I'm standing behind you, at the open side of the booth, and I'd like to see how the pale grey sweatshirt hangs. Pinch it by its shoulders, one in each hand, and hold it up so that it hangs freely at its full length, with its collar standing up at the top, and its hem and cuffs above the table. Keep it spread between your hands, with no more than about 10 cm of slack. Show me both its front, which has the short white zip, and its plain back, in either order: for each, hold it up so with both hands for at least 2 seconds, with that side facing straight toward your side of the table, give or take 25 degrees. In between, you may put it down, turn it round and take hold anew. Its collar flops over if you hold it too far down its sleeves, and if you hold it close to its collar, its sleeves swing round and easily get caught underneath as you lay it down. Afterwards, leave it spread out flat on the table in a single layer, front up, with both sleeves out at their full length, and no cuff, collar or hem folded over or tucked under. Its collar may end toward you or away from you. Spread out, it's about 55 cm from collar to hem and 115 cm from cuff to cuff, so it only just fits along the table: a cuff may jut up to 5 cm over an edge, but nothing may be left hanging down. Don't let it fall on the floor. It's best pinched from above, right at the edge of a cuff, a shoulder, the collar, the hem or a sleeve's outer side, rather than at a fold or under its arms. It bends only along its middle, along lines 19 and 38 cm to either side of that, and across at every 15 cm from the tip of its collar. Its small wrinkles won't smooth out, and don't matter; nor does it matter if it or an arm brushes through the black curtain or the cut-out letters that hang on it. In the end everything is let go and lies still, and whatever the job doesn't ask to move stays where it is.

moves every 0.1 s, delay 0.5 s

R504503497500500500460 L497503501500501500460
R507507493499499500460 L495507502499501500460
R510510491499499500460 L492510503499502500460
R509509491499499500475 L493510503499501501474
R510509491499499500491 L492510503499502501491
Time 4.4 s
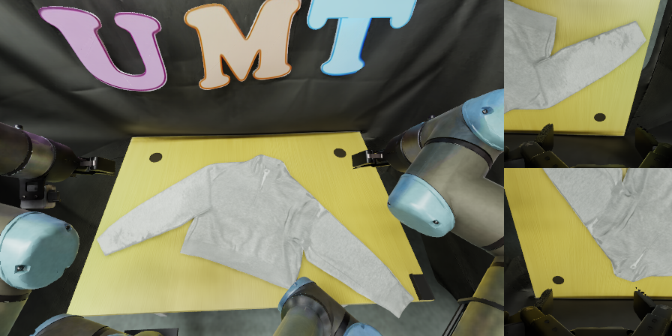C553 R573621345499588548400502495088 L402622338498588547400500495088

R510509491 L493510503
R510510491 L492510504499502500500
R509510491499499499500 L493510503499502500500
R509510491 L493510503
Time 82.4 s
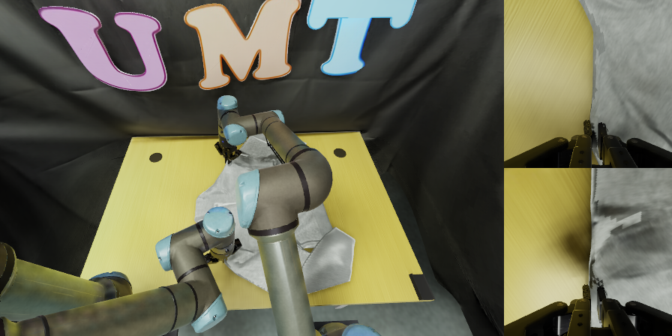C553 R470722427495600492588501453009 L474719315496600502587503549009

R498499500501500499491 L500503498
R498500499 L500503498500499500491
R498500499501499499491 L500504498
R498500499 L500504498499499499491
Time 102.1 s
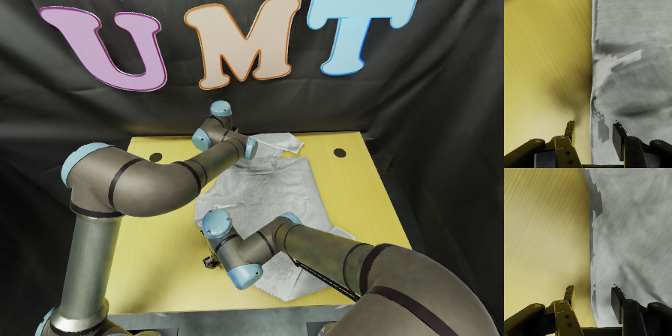C553 R475723314500600500586500551044 L469724425500600499589500454044

R500504499 L500503500
R500504499 L500503499
R501503499 L500502500
R501502499
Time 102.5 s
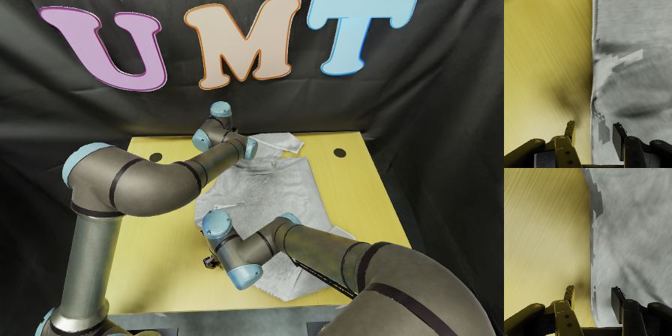C553 R475724314500600500586500551044 L469725425500600499589500454044

hold
R500501499500500500460 L500500500500500500460
R500501499500500500460 L500500500500500500460
R500501499500500500460 L500500500500500500460
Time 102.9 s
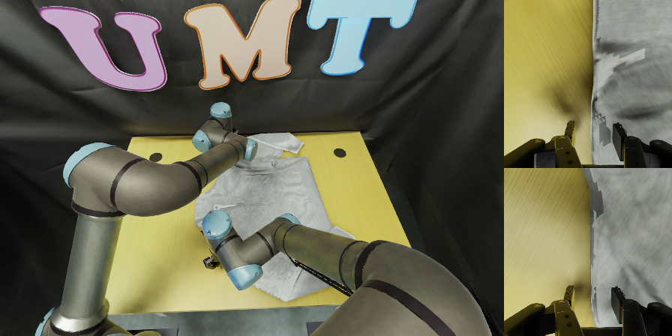C553 R475725314500600500586500551044 L469726425500600499589500454044

R500501500500500500475 L500500500500500500474
R500501500500500500490 L499500499500500500490
R500500500500500500491 L499500499500500500491
R500500500500500500491 L499500499500500500491
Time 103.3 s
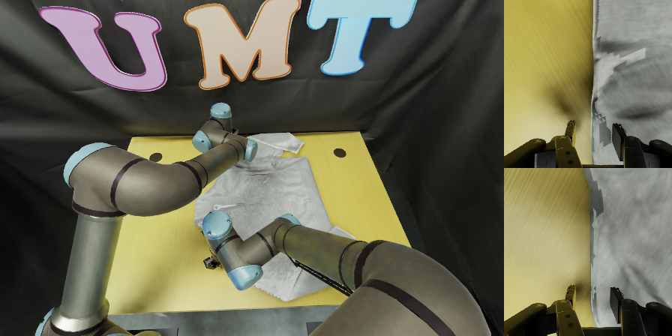C553 R475725314500600500586500551033 L469726425500600499589500454035

hold
hold
hold
hold
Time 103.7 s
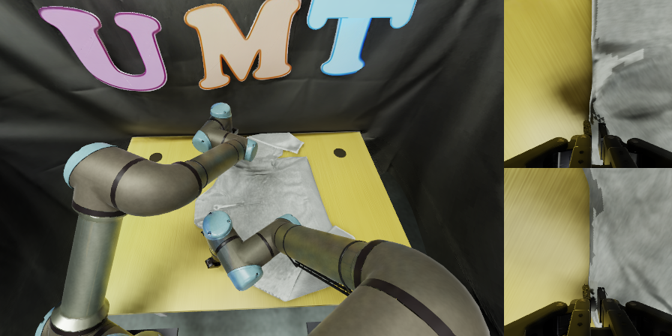C553 R475726314500600500586500551010 L469726425500600499589500454010

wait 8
R504499497500497500491 L495499497500498500491
R509498493500494500491 L490497494500495501491
R509498493500494500491 L489497494500495501491
R509497494500495500491 L489497493500495501491
R510497495500495500491 L489497493499495500491
R513496494500494501491 L486497490499493500491
R513497494500493501491 L487496491499493500491
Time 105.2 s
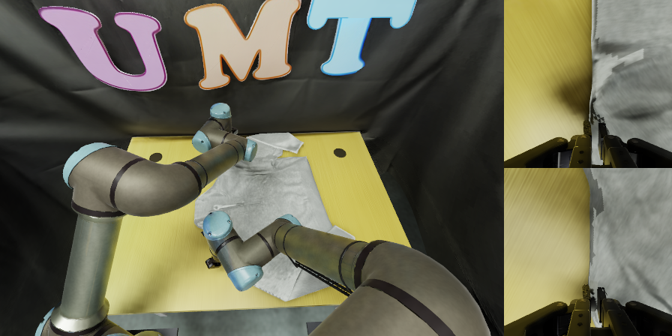C553 R476725313500600500585500552009 L468726425500600499589500455010

R509498495500495501491 L490496493500495501490
R509498496500495500491 L491496493500495500490
R510498496500495500491 L489497492500494500490
R513498496500493500491 L487496490500493500490
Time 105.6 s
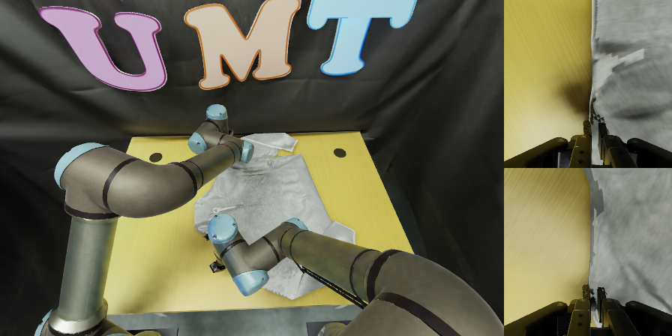C553 R480725311500600500581500558009 L464726422499600498592500461010

R513498496501493500491 L488496490500493500490
R513498496501493500491 L488496490500493500490
R513497496501493500491 L488497490500493500490
R511498497500495500491 L490497492500495500490
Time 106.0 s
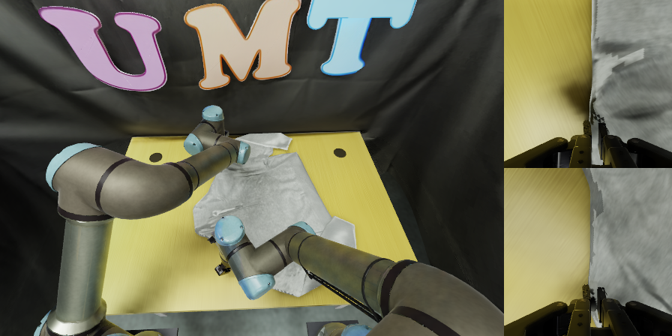C553 R483724309499600500577501564009 L460725419498600497595501468010

R511498497500495500491 L491497491500495500490
R513499498500494500491 L491497490500494499490
R515499498500493500491 L490497488500492499490
R515499498500493500491 L490497488500493499490
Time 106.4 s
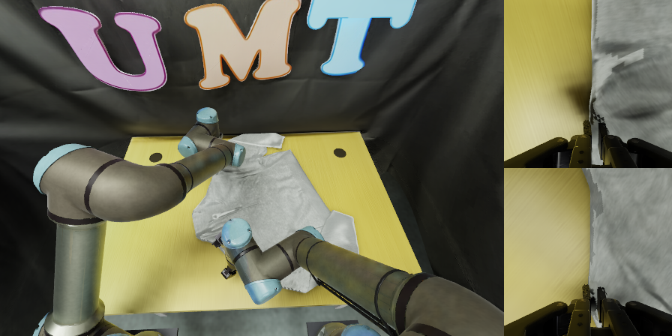C553 R488723308499600501571500570009 L455725415498600496597501476010

R515499497500493500491 L490497488500493500490
R515499497501493500491 L490497488500493500490
R511499499501495500491 L493497492500495499490
R511499500500495500491 L493497492500495499490
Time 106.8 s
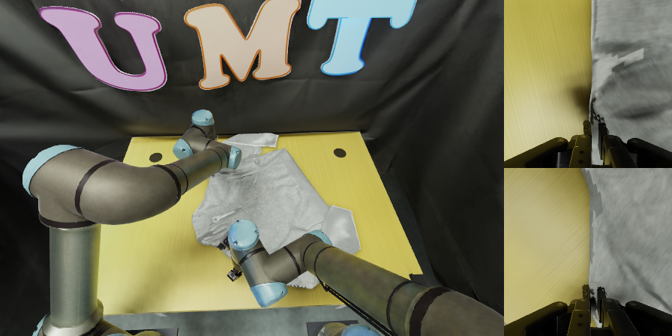C553 R492723307499600501567500574009 L452725412498600496598501482010

R512499500500494500491 L493497491500494499490
R516499500500493500491 L491497486500492500490
R516499500501493500491 L492497487500492500490
R517499501500493500491 L492497487501493500490
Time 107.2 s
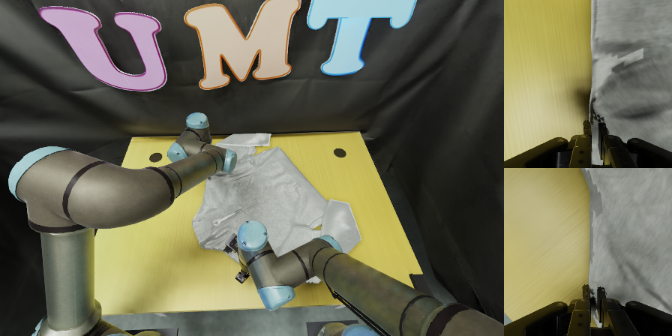C553 R498723306499600501560500580009 L448725406499600495600501492010

R516499500500492500491 L492497487500493499490
R516499501500492500491 L492497486500493499490
R515499502500492500491 L493497486500492499490
R516499502500493500491 L493497486500492499490
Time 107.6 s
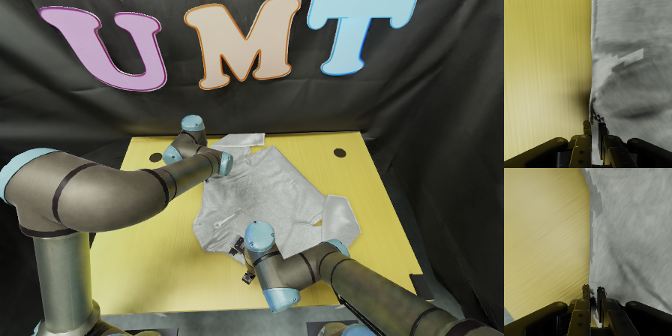C553 R502722306499600501553500585009 L445725402500600494600500500010

R516498503500493500491 L493497486500492499490
R516498502501493500491 L494497486500493499490
R515499502501493500491 L494497486500493500490
R515498503501493500491 L495497486500493499490
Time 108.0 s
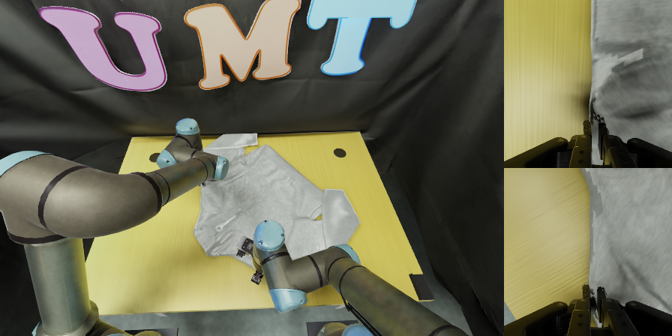C553 R508722306499600501545500589009 L442724397501600494600500509010

R516498505500493500491 L495497486500493499490
R516497505500493501491 L495497486500492498490
R516498505501493501491 L495496486500492498490
R515497505501492501491 L495496486500492498490
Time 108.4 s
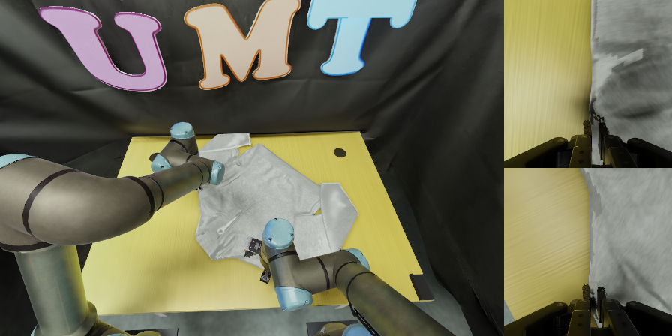C553 R514721307498600501537499593009 L440724392502600494598499518010

R514498505501493500491 L496496487500494499491
R513496505500494500491 L497496488499494499491
R513494506500494501491 L497495488498493499490
R513493507499493501491 L497495486498492499490
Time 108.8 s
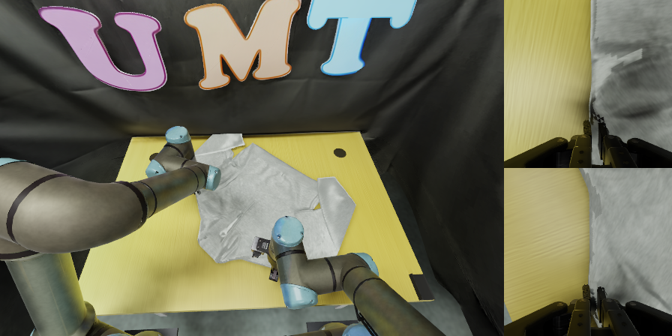C553 R518721309498600502530499595009 L438724387503600494597499526010

R513493508499493501491 L497495486498493499490
R513493508499494501491 L497495486498493499490
R513493507500494501491 L498495488498494499491
R512492507500494502491 L498494488497493499491
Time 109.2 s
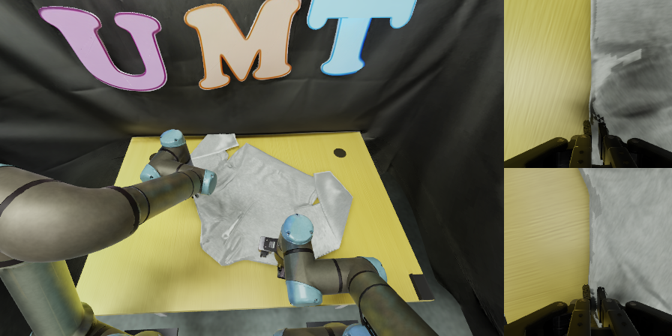C553 R523720311497600503522498598009 L437723382505600493594497534010

R511490507499495502491 L499493489497494499491
R510489508499495502491 L499492488496494498491
R510489508499495501491 L499492489497494498491
R510489508499495501492 L499493488496494498491
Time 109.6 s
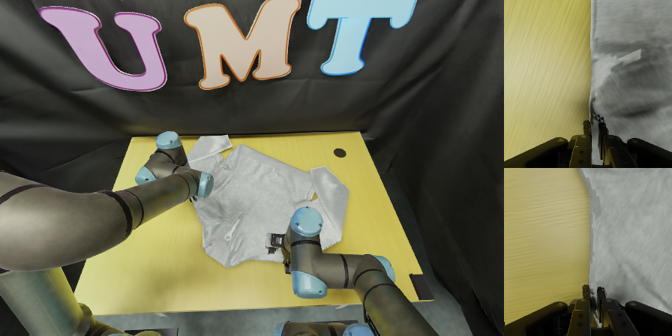C553 R529717313495600501512500599009 L436722376507599490590497543010

R511489508499495502492 L499493489497494499491
R508488508500497502492 L500492494496495498491
R505487509 L500491499496496497491
R503485509500500502492 L501490503496497497491
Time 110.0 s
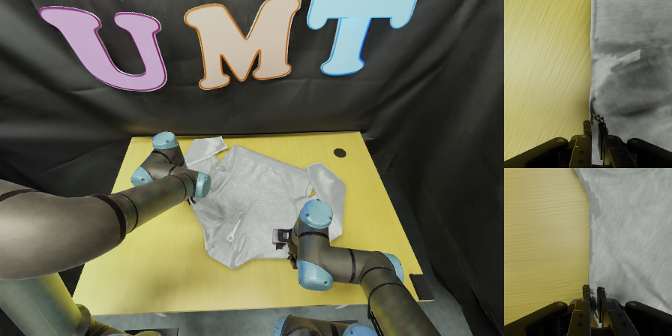C553 R533714316493600499506501600009 L435720372510599487587498550010

R503485509 L501491503496497497491
R504485509500500503492 L501491503496497497491
R503485509 L501491503496497497491
R504485509500499502492 L501491503496497497491
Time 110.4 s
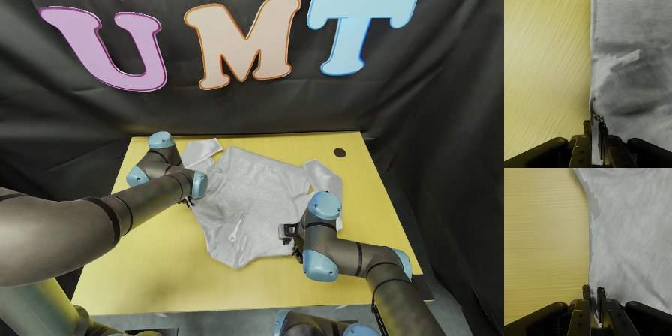C553 R536710319491600498501502600009 L435718369513598483583499556010

R502490506 L501494502497498498491
R502491507500500502492 L501494505497498498491
R501491508 L501494507
R501488512 L501492510497498498491
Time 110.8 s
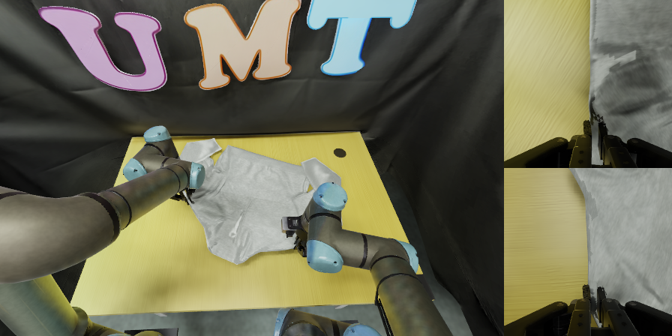C553 R537705322489599498501502600009 L435715369517596478581499559010

R501488512500500502492 L500492509497498498491
R501489512 L500492509496498497491
R501488513500501502492 L500492509497498498491
R501488513 L501492509497498498491
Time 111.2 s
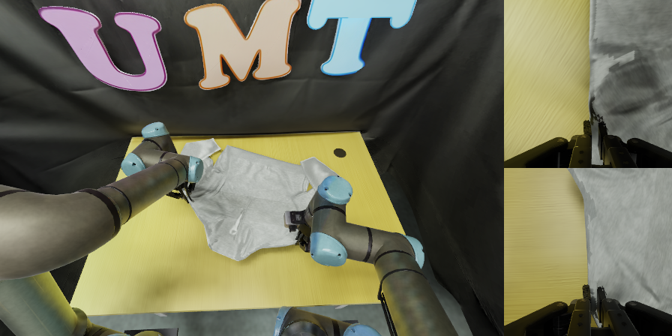C553 R538701324487599498500502600009 L436712370520595475579499561010

R500489511500501502492 L501493508498498498491
R501490510 L501493508498498498491
R501490511 L500493508498498498491
R501488513500500501492 L501491508497497498491
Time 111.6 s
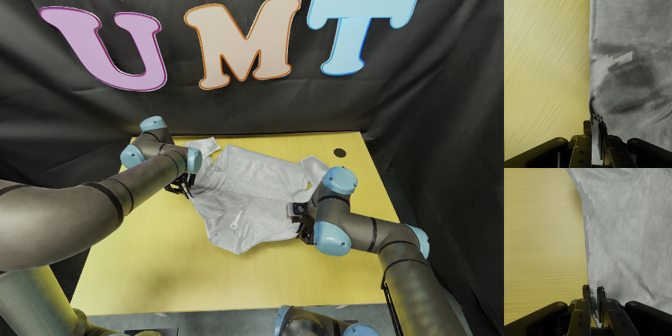C553 R538697329485599498501502600009 L435710373523593471578500563010

R501488512 L500491508497497498491
R501488512500501502492 L501491508497497497491
R502489512 L500492508498497497491
R502489513 L501492508498497497491
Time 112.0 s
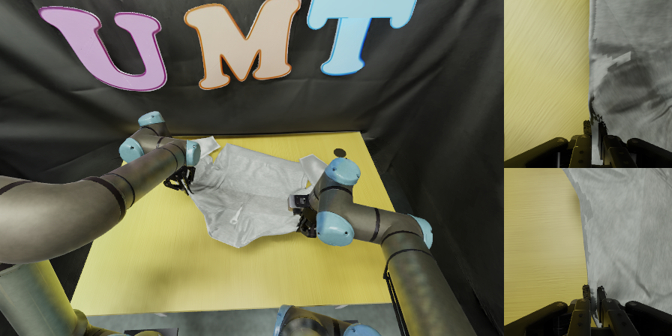C553 R538694332483599498502502600009 L435708376526592469576500564010

R501490511500500501492 L500493507498497498491
R501490511 L501492507498497498491
R501489511500501502492 L500492506498497498491
R502489513 L501491507498496498491
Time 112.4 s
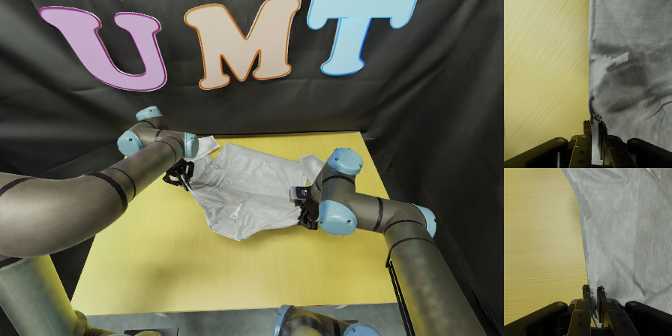C553 R539689337482598498502502600009 L435704379530589467574500567010

R502489513 L500491507498496498491
R502489513500500501492 L500491507498496498491
R501488512 L500491506498496498491
R501489512501500502492 L501492506498496498491
